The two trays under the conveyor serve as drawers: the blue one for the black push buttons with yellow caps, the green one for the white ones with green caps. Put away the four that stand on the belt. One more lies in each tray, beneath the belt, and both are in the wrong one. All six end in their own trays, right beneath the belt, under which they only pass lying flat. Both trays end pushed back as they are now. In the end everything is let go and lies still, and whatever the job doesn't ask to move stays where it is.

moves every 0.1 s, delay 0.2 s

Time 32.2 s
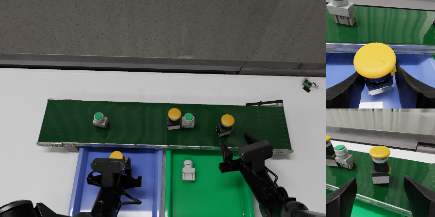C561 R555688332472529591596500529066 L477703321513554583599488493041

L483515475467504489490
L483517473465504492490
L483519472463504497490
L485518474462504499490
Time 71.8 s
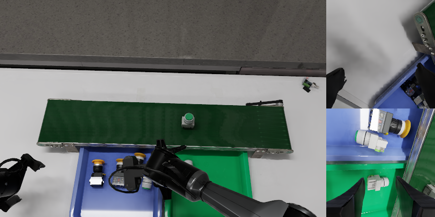C561 R508695310506596526481476595042 L418697304519593531557464573099

R483507487498451486500
R483505487499452486500
R483504487499453487500
R484502488499458489500
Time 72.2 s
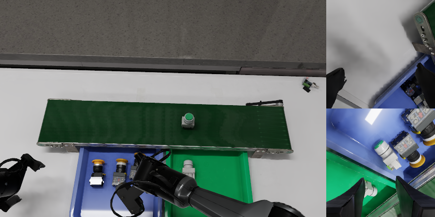C561 R502699306506597525432486572042 L418697304519593531557464573099

R486501489499461490500
R489500491500469492500
R491499491500474493500
R493498493500482495500
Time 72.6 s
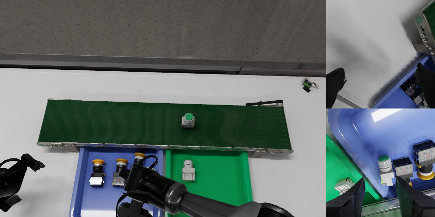C561 R498701303505597525406496534042 L418697304519593531557464573099

R495497495500487496500
R497496497500493497500
R498496498500496498500
R499496498
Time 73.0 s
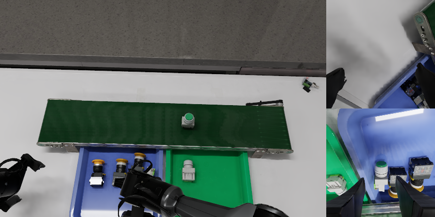C561 R495702302505597525401501514042 L418697304519593531557464573099

R500495498
R500495498
R500495498
R500496498
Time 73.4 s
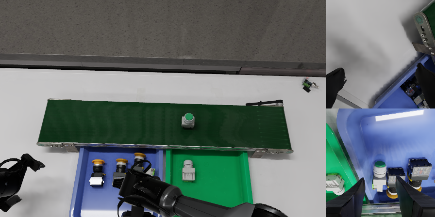C561 R495702302504597525401501512042 L418697304519593531557464573099

R502497498
R502498498
R502498499
R501498500
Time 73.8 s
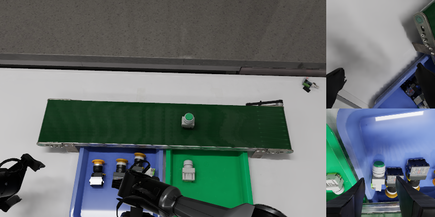C561 R494701301505597525401502512042 L418697304519593531557464573099

R500498500
hold
hold
hold
hold
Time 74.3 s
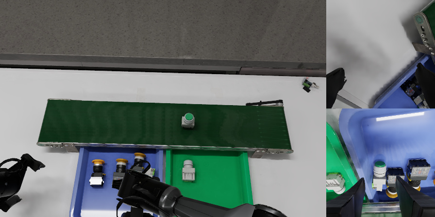C561 R495701301505597525401502512042 L418697304519593531557464573099

hold
R500502501
R501505502
R501511504
R500518505
R501528507
R503536510
R505537510
R505533510
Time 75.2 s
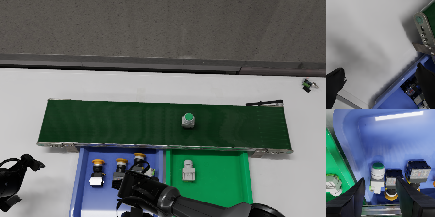C561 R494704302504597526401502511042 L418697304519593531557464573099

R504525507
R504519505
R504514503
R505511502
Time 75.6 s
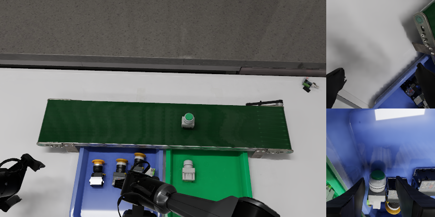C561 R495712305505597526401502510042 L418697304519593531557464573099

R505509502
R505508501
R505508501
R505508501
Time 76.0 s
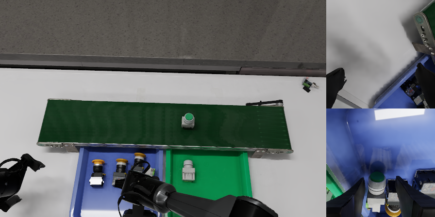C561 R494713305504596526401502510042 L418697304519593531557464573099

R504507501
R502504500
R501502500
hold
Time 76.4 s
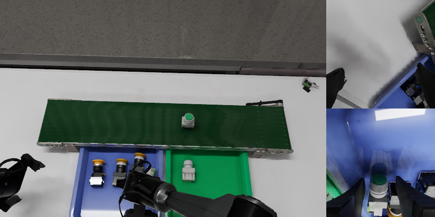C561 R495715305505597525401502511042 L418697304519593531557464573099

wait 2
R500504502
R500507504
R500506504
R501504502
R501503501
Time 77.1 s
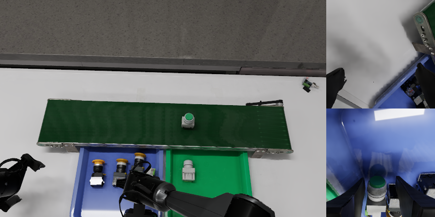C561 R495716306504597526401501511042 L418697304519593531557464573099

R501503501
R501503501500501500460
R501503501500501500460
R502503500500500499472
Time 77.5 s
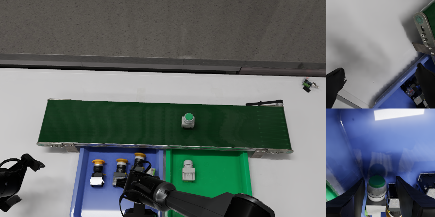C561 R495716306504597526401501511035 L418697304519593531557464573099

R502503500500500499473
R502503500500500499473
R502498500
R501495500500500501490
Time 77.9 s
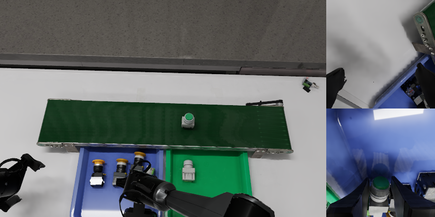C561 R495716306503596526401500511029 L418697304519593531557464573099

R501485500502500503490
R501476500503500505490
R500473499503500506490
R497472500503500506490
R495479501503500505490
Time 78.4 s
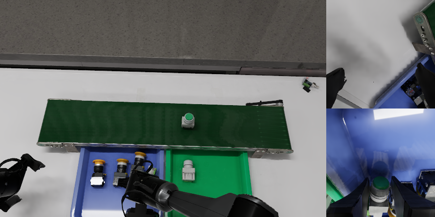C561 R496714306503596527401500512029 L418697304519593531557464573099

R495484500502500504490
R496488500502500503490
R496488500502499503490
R496488500502499503490
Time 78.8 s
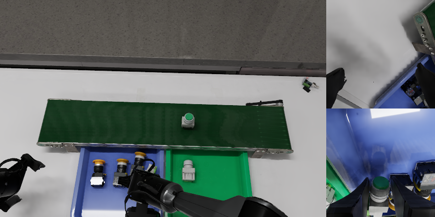C561 R496711306501596528401497512029 L418697304519593531557464573099

R495488500502499503490
R495490500
R496494499
R497496499
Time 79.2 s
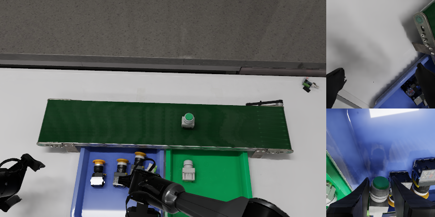C561 R496710307499596529401495512029 L418697304519593531557464573099

R498498500
R498499500
hold
hold
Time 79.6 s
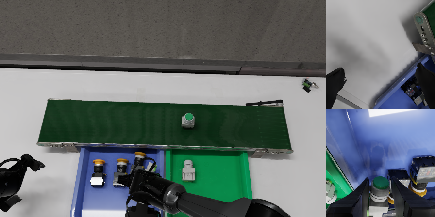C561 R495709307498595530401495512029 L418697304519593531557464573099

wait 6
R500499500499502501490
R500499501499503501490
R501496502499507503490
R502494501499511505490
R507491503498518507490
R511488505497523509490
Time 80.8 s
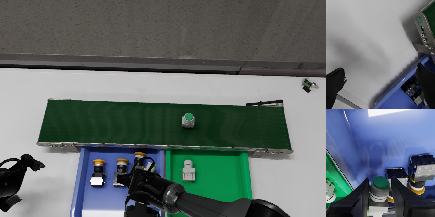C561 R495708307498595530401493514029 L418697304519593531557464573099

R519487506496529510490
R524486506496533511490
R530488506495539512490
R533491505494542513490
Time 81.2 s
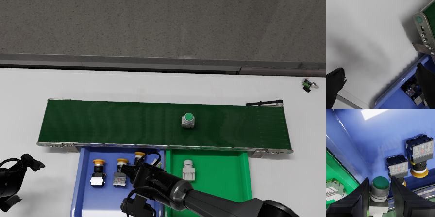C561 R498703309496595530409484537029 L418697304519593531557464573099

R535494505493544513490
R535497504492545512490
R534501504492545511490
R534504504491546510490
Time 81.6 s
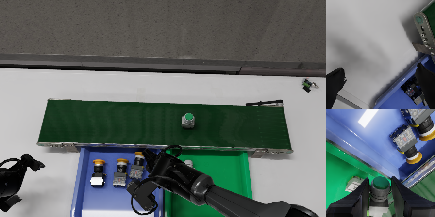C561 R508698311497596528437476574029 L418697304519593531557464573099

R534508504491547509490
R534510504491547509490
R534513503491548508490
R534514503490548508490
